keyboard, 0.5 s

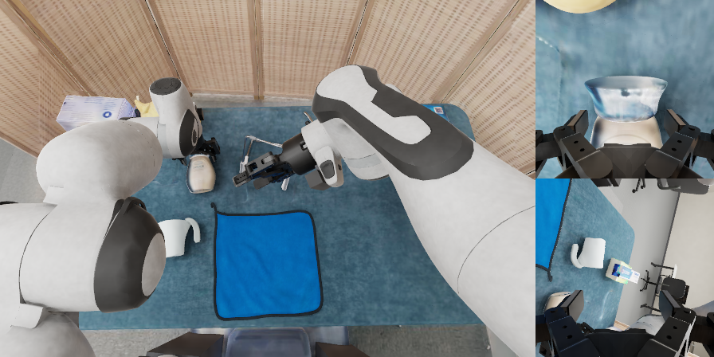R -52 575 216, -83 47 -28, -41 -88 -24, 80. L -235 841 394, 0 100 -10, 99 1 15, 84. Camera 866, -2 93 36, 100 2 0

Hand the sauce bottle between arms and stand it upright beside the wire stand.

L> d1 f2 x4
